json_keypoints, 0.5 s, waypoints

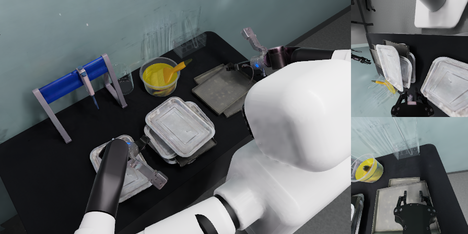R 527 -362 87, 68 15 -72, -2 -98 -22, 44. L 404 180 120, 34 -52 -79, -9 81 -58, 25. Camera -82 375 1103, 44 -31 -84, -57 -82 0
{"right": {"points": [445.9, -379.1, 173.8, 528.1, -330.5, 94.4, 526.6, -393.0, 80.3]}, "left": {"points": [363.2, 242.3, 214.6, 401.4, 198.3, 107.3, 405.6, 161.7, 133.3]}}

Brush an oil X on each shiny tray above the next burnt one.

{"right": {"points": [467.8, -252.7, 178.8, 577.1, -207.9, 139.9, 562.6, -255.9, 98.3]}, "left": {"points": [356.5, 192.8, 220.9, 394.2, 153.8, 111.4, 399.4, 115.4, 136.6]}}
